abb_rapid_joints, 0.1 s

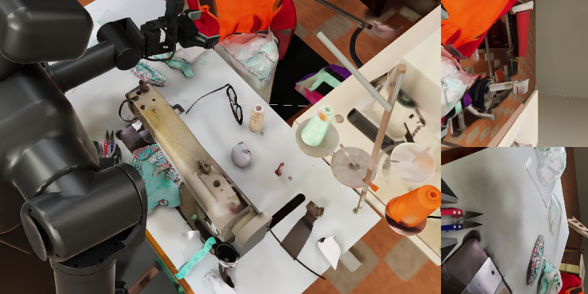R joints 25 -15 58 -89 11 0 -10, 105 145 18, 52 71 -47, 81 -59 0, 40. L joints 0 9 -4 -89 9 12 -5, 569 225 150, 95 -16 -26, -16 -99 3, 107. Camera 48 -454 1085, 27 33 -90, 78 -63 0
T_ROB_R: MoveAbsJ [24.6,-14.7,57.5,-88.5,11.0,0.5,-9.8], vmax, fine, tool0;
T_ROB_R: g_MoveTo 39.9;
T_ROB_L: MoveAbsJ [-0.3,9.4,-4.4,-88.7,9.1,12.0,-4.8], vmax, fine, tool0;
T_ROB_L: g_MoveTo 106.6;

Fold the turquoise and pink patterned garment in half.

T_ROB_R: MoveAbsJ [26.4,-16.2,57.1,-91.0,10.9,-1.3,-11.9], vmax, fine, tool0;
